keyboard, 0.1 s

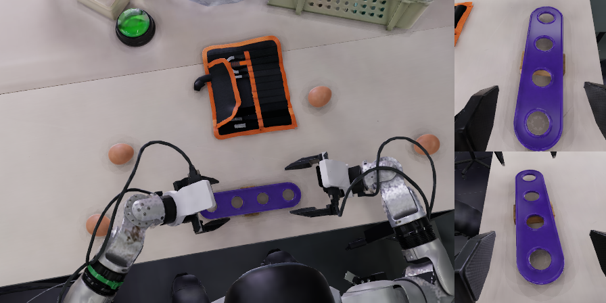R 125 871 178, -92 38 -8, -7 4 100, 81. L -15 866 155, 79 57 23, 28 0 -96, 71. Camera 933, 0 96 28, 100 0 0

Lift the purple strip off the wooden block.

R> a1 f1 q1 L> w1 e1 x1
